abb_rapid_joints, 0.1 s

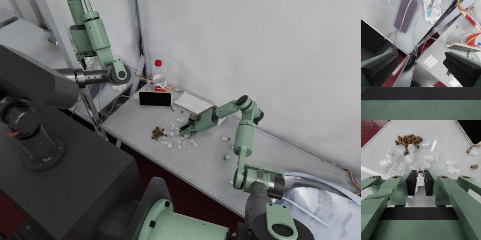R joints 149 -98 -84 -32 44 91 -93, 476 50 19, -25 63 -73, 93 36 -1, 14. L joints 9 107 -134 -101 81 143 18, 407 459 240, 0 0 -100, 66 -75 0, 75. Camera -109 -328 953, 52 35 -78, 56 -83 0
T_ROB_R: MoveAbsJ [149.4,-98.1,-84.1,-32.0,44.0,91.0,-93.4], vmax, fine, tool0;
T_ROB_R: g_MoveTo 14.1;
T_ROB_L: MoveAbsJ [9.2,107.2,-134.1,-100.9,80.6,143.4,17.9], vmax, fine, tool0;
T_ROB_L: g_MoveTo 75.4;

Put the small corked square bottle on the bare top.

T_ROB_R: MoveAbsJ [149.3,-98.1,-84.0,-33.4,44.0,92.0,-92.5], vmax, fine, tool0;
T_ROB_R: g_MoveTo 10.7;
